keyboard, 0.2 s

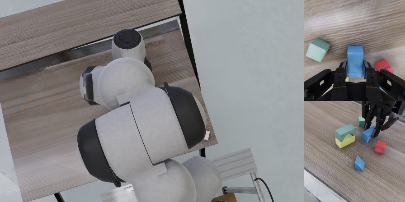R -58 1328 296, 1 98 -21, 100 0 5, 29. Camera 1364, 0 98 20, 100 0 0

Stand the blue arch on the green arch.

> r28 x29
